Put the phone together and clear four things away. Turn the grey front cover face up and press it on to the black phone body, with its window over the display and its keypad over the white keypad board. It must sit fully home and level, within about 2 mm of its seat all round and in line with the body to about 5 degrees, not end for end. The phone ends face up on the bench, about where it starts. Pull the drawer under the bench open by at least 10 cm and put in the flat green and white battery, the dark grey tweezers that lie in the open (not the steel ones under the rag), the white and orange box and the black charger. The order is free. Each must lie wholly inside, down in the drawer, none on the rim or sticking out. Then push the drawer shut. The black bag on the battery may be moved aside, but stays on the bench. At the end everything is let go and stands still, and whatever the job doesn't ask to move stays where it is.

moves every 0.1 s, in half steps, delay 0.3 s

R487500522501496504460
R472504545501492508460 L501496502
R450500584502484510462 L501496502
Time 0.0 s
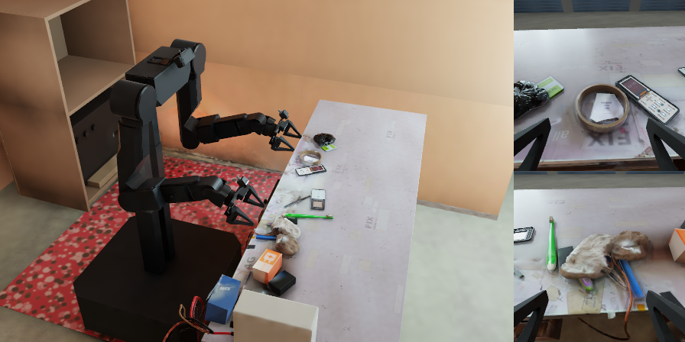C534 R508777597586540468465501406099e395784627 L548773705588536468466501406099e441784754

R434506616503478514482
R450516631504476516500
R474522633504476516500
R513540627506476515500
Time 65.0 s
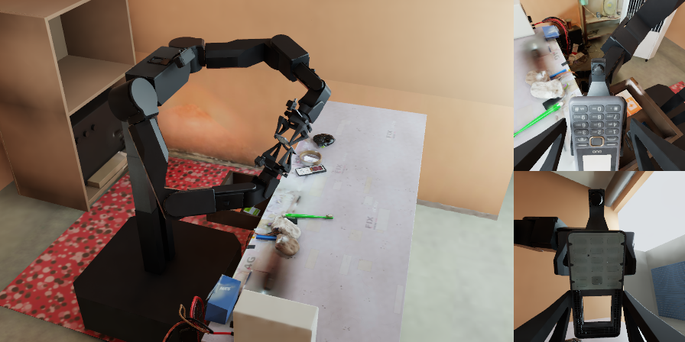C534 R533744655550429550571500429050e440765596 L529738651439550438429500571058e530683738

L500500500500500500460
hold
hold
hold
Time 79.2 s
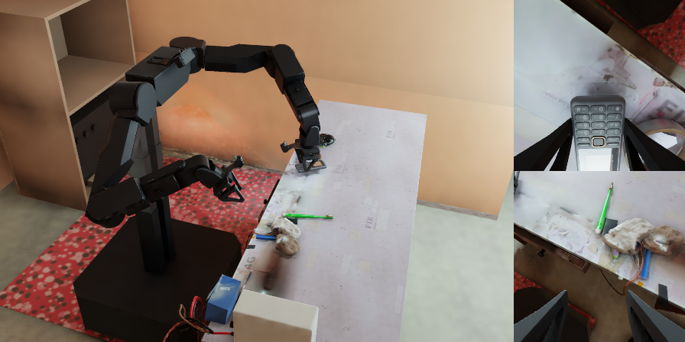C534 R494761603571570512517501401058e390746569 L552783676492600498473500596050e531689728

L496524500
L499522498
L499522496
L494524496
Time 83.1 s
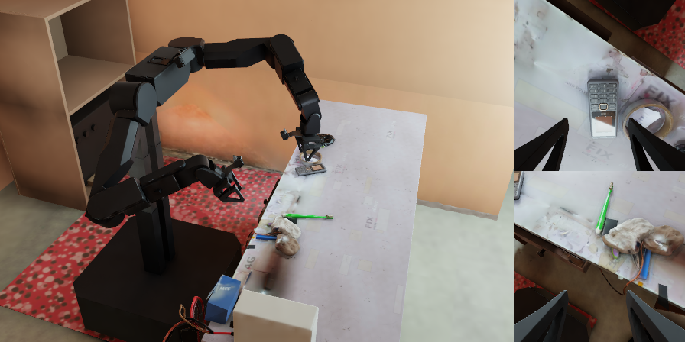C534 R494761603571570512517501401059e390746569 L551767674491600499476499597061e529679727

L512488515496494500500
L513488517496494500500
L513490519496494501500
L512492521498494501500
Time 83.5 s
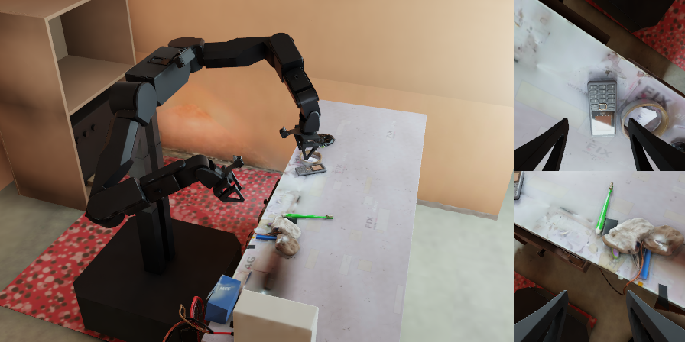C534 R494761603571570512517501401059e390746569 L550766674491600500476498597061e529678728

L515492518
L507496508
hold
hold
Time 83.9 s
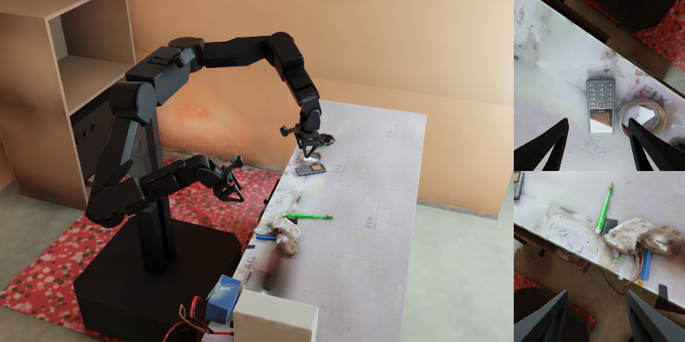C534 R494761603571570512517501401059e390746569 L551765675490600498474499597061e529678729

hold
hold
hold
hold
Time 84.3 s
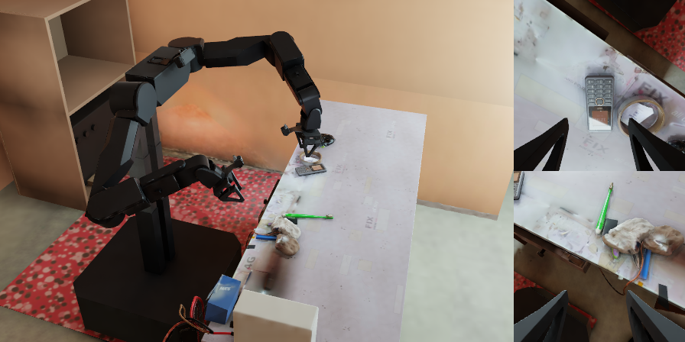C534 R494761603571570512517501401059e390746569 L552765675491600498474499597061e529677730

hold
hold
hold
hold
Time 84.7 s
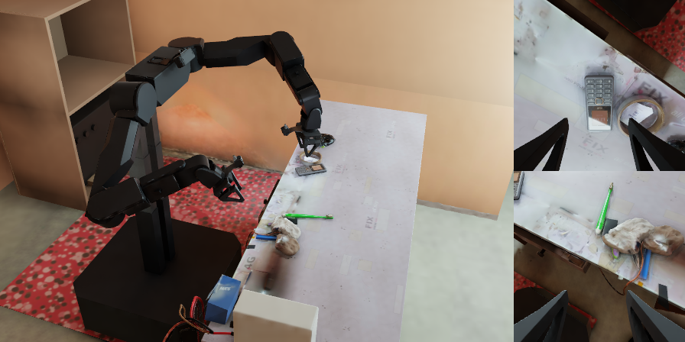C534 R494761603571570512517501401059e390746569 L552765676491600498474499596061e529677730

hold
hold
hold
hold
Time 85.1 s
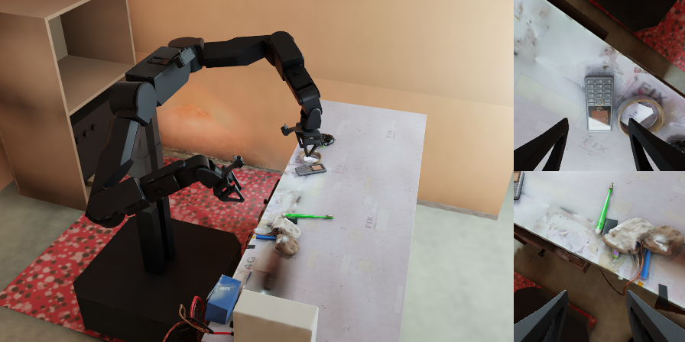C534 R494761603571570512517501401059e390746569 L552765676491600498474499596061e529677730

done
